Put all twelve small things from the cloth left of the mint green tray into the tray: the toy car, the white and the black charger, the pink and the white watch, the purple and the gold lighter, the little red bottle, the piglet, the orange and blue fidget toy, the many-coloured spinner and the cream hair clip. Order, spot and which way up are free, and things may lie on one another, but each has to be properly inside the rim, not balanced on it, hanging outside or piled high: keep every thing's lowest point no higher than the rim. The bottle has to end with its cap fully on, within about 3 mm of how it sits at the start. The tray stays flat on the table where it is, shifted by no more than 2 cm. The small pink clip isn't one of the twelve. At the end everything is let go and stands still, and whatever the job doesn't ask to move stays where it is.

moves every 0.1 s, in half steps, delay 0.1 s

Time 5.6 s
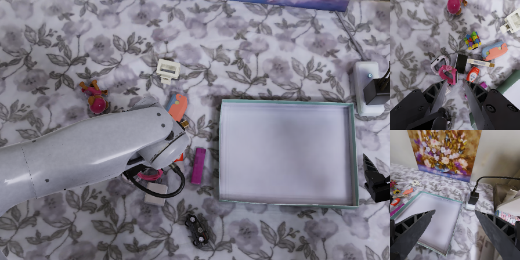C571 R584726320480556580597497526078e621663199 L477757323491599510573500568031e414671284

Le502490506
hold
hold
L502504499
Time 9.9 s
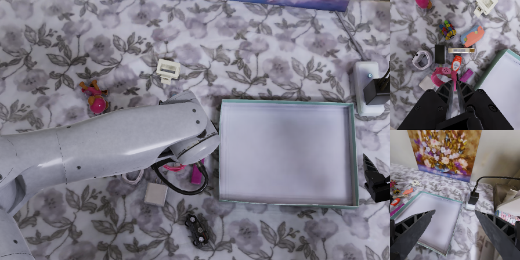C571 R584726320480556580597497526078e621663199 L494756325493599512588500548005e426670292

L559502509500528500496
L560502511500528500496
L562504510500530500496
L559504509501530502496
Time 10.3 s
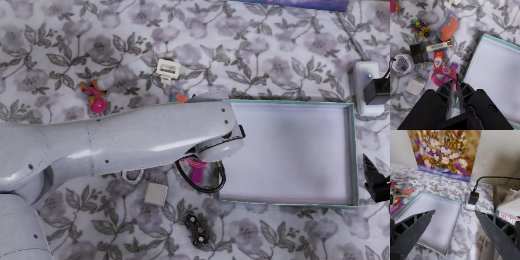C571 R584726320480556580597497526078e621663199 L505756326496599513595500530005e435671296

L559502509501528502496
L560502508500528500496
L559508509502530499496
L556514509502530499496
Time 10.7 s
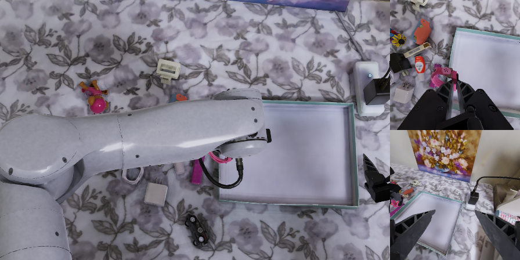C571 R584726320480556580597497526078e621663199 L517757328499599513600500509005e445671298

L538530506500518500496
L520538502500508503496
L509540498500506503496
L507522499
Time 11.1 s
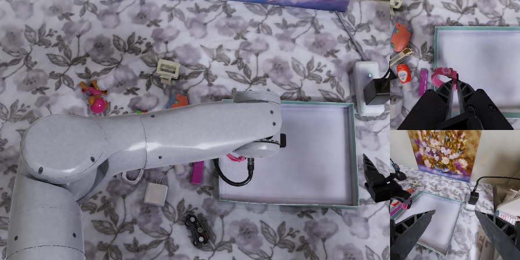C571 R584726320480556580597497526078e621663199 L524762329500599514600500497005e452673299

L502518499
L500520500
L499522498
L499518498
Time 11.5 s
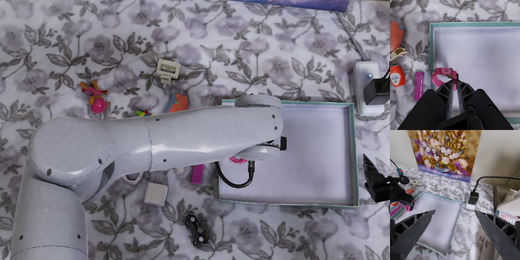C571 R584726320480556580597497526078e621663199 L524766329500599514600500496005e453675299

L500514497
L500514497
L500516500
L500516500
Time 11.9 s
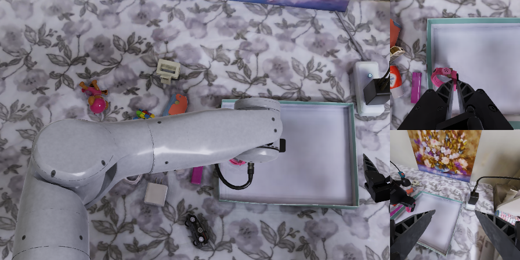C571 R584726320480556580597497526078e621663199 L524768329500599514600500496005e454676298

L499510498
L500506497500500500516
L499504498500500500516
L499502498500500500511
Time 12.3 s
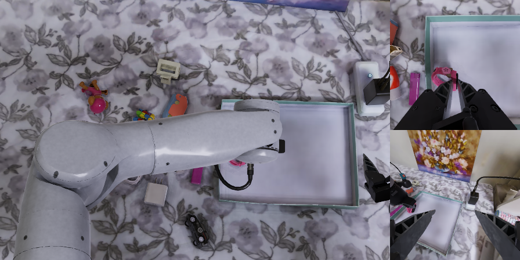C571 R584726320480556580597497526078e621663199 L524770329500599514600500496013e454677298

hold
hold
hold
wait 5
L493462498500500500538
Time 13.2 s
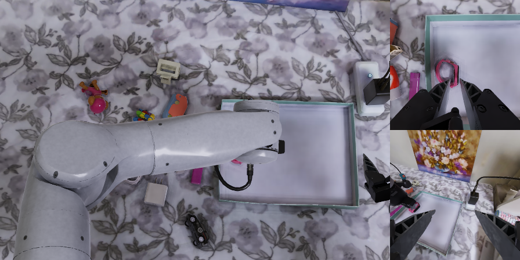C571 R584726320480556580597497526078e621663199 L524770329500599514600500496019e453676298

L486424496500502500538
L472436494502504499524
L456470486502504499506
L443494479
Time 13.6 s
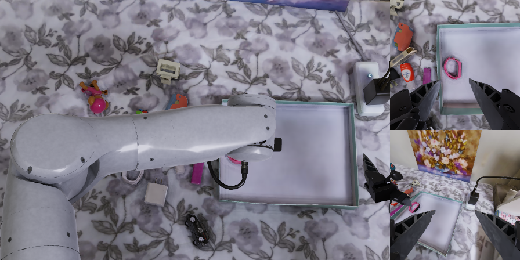C571 R584726320480556580597497526078e621663199 L520760327501599514600500494056e447672299

L441500481500504500500
L441502478
L441502478500504500500
L444500478
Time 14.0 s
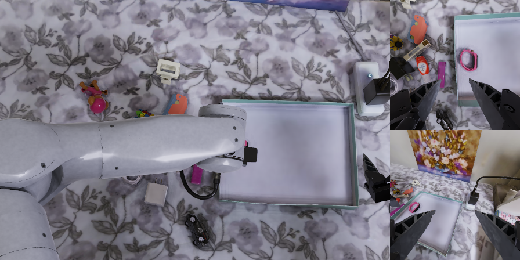C571 R584726320480556580597497526078e621663199 L508760322501599514600500492056e435670296

L444500478498504501500
L443502479
L443502479500504500500
L443502476
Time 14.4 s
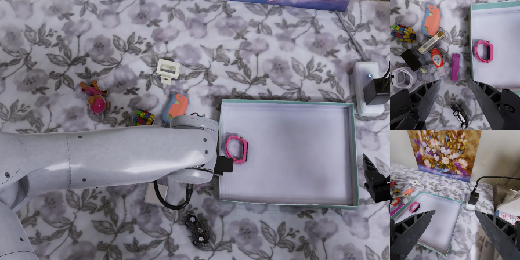C571 R584726320480556580597497526078e621663199 L497761318502599513599500489056e425668292

L443502476500504500500
L448502480
L455502485500502500500e459504468
L464502487e468506472
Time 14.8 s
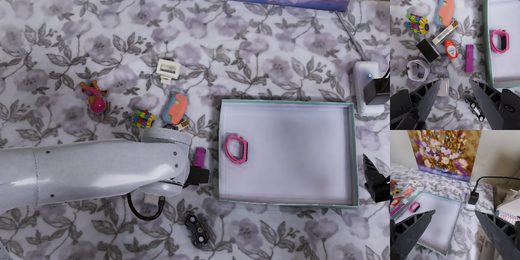C571 R584726320480556580597497526078e621663199 L486762314502599514599500486056e415667286

L480502491
L485500494500502500500
L484502492
L483502491
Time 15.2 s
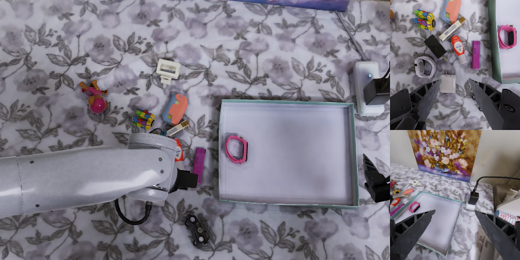C571 R584726320480556580597497526078e621663199 L481762312502599514599500486056e411667282

L487502493
L488502494
L489502496
L489502496500502500500
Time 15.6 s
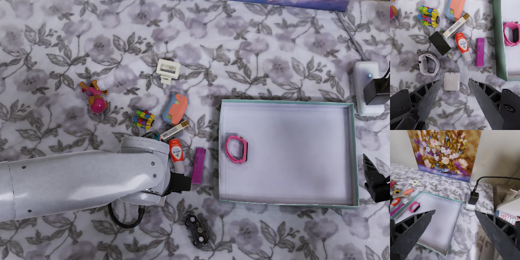C571 R584726320480556580597497526078e621663199 L479762311502599514599500485056e408667280

L488502494
L491500495
L496500498
hold
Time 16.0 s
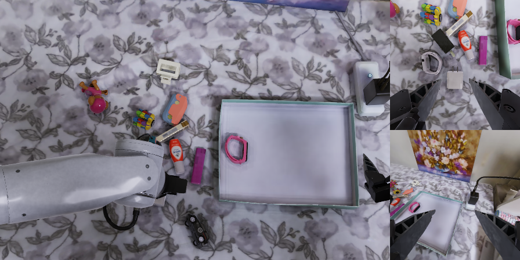C571 R584726320480556580597497526078e621663199 L477763310502599514599500485056e407667279

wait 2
L500520497
L501542494
L499546493
L499538496
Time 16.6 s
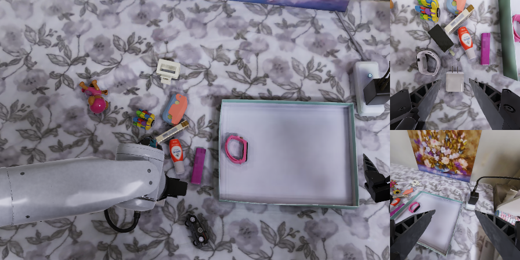C571 R584726320480556580597497526078e621663199 L477768309503599514599500484056e408668279

L499528498
L500524497
L500514500498500501460
L500504500498500501460
